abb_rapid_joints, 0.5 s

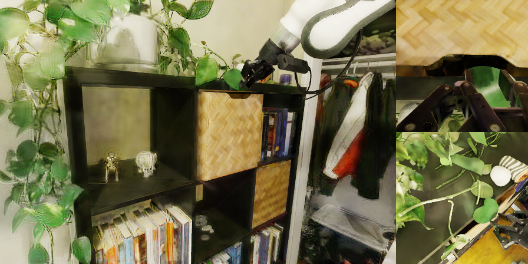R joints -7 -25 17 -145 -10 167 22, 565 98 359, 72 -1 -70, 2 100 0, 38. Camera 74 699 319, 77 -61 -18, -62 -79 3
MoveAbsJ [-6.9,-25.2,17.0,-144.8,-10.4,166.6,21.5], vmax, fine, tool0;
g_MoveTo 38.1;

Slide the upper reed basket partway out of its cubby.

MoveAbsJ [-10.5,-24.0,20.1,-143.7,-12.7,169.3,24.4], vmax, fine, tool0;
g_MoveTo 38.6;
